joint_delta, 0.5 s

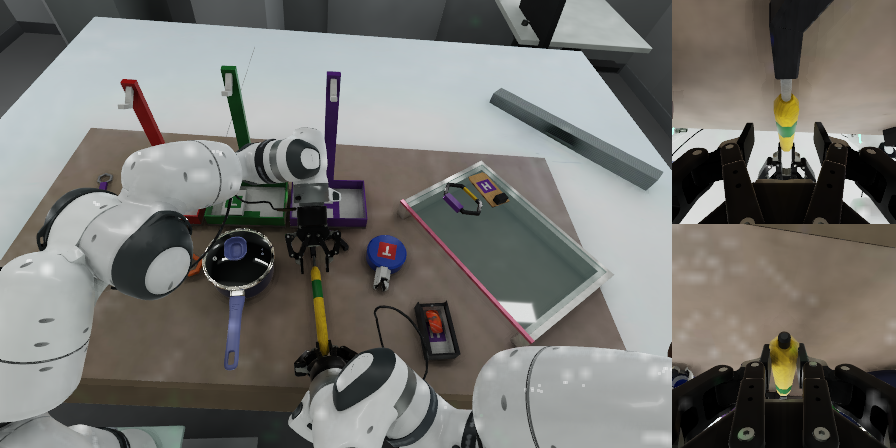R joints 32 -6 38 -153 -78 146 -49, 227 -8 51, 64 11 -76, -17 99 0, 24. L joints -25 44 -10 -77 -22 81 -36, 418 27 51, -77 -11 -63, 15 -99 -1, 60. Camera 5 0 851, 57 -2 -82, 4 -100 5

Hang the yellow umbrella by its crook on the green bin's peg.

R500499500499500501500476 L494465494409484565510499
